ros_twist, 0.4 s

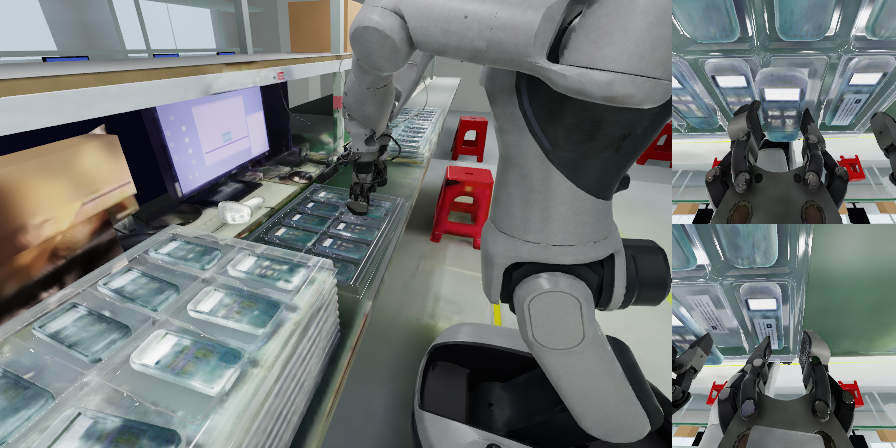R 373 -207 55, 0 0 -100, -5 -100 0, 39. L 377 -62 48, 0 0 -100, -4 -100 0, 52. Camera 157 718 457, 31 -81 -50, -93 -36 0

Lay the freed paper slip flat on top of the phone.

right_twist: {linear: {x: 0.007, y: 0.202, z: 0.002}, angular: {x: 0.00, y: 0.00, z: 0.00}}
right_gripper: {position: 0.040}
left_twist: {linear: {x: 0.007, y: 0.201, z: 0.007}, angular: {x: 0.00, y: 0.00, z: 0.00}}
left_gripper: {position: 0.039}
